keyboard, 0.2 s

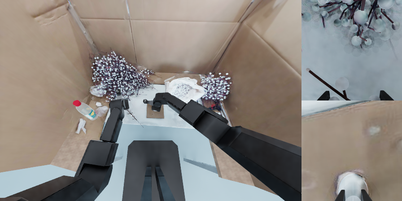R 39 654 288, -9 100 1, 22 1 98, 14. L -207 573 277, -13 91 39, 97 4 22, 43. Base. Camera 676, 0 87 49, 100 0 0

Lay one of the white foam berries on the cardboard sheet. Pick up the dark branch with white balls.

R> a1 f1 s1 x1 L> a2 s4 x3
